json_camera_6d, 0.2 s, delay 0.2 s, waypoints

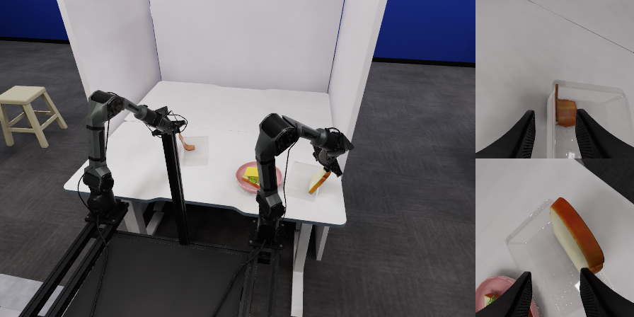R 331 18 1228, 6 29 95, 55 79 -28, 40. L -301 -128 1501, 19 15 97, 94 -32 -13, 34. Camera 912, 0 -81 -59
{"right": {"position": [0.331, 0.018, 1.228], "rotation": [0.833, -0.542, 0.111, 0.550, 0.787, -0.280], "gripper": 0.040}, "left": {"position": [-0.301, -0.128, 1.501], "rotation": [-0.293, -0.935, 0.201, 0.938, -0.322, -0.129], "gripper": 0.034}}

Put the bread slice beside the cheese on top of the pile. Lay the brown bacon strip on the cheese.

{"right": {"position": [0.361, 0.018, 1.226], "rotation": [0.641, -0.686, 0.345, 0.759, 0.633, -0.152], "gripper": 0.041}, "left": {"position": [-0.299, -0.128, 1.502], "rotation": [-0.293, -0.935, 0.201, 0.938, -0.321, -0.128], "gripper": 0.035}}
